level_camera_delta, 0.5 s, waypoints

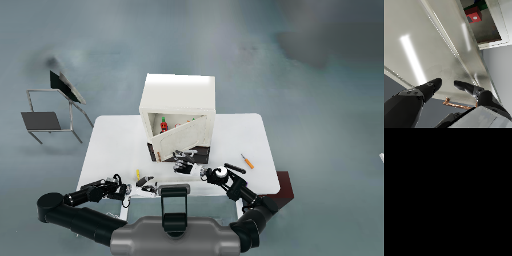R -71 967 529, -67 -54 51, -59 80 6, 16, tips 9 117 202, 7 162 209, -5 121 139, -23 127 137, -41 133 146. L -184 1127 446, 44 34 83, 51 66 -55, 28, tips 4 109 199, 6 166 204, 14 120 137, 31 123 129, 49 129 136. Camera 1267, 1 82 57, 100 -1 0

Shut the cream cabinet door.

R479491520496502506498t500500500i500500500m500500500 L500500500500500500504t500502500i500498500
